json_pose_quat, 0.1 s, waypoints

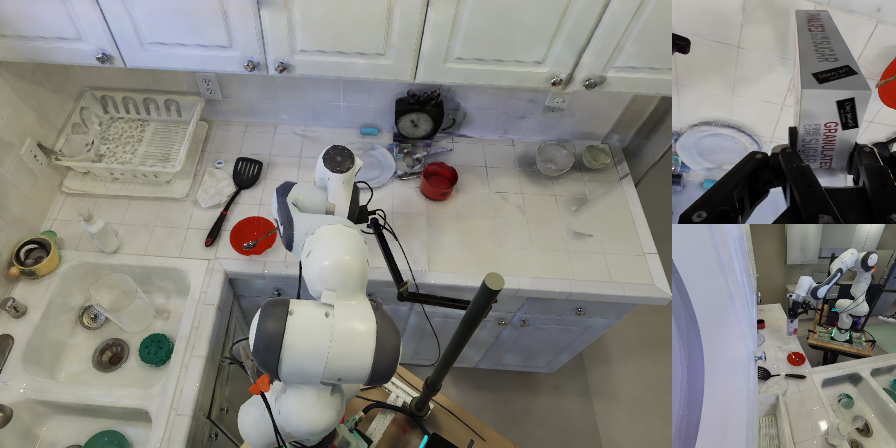R 280 -457 252, 28 -23 -93, 67 74 2, 36. Camera -198 147 1307, 33 -45 -83, -80 -59 0
{"arm": {"position": [0.280, -0.457, 0.252], "rotation": [0.174, 0.356, 0.916, -0.058], "gripper": 0.036}}

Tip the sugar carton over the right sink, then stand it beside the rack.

{"arm": {"position": [0.276, -0.458, 0.261], "rotation": [0.161, 0.365, 0.915, -0.064], "gripper": 0.000}}
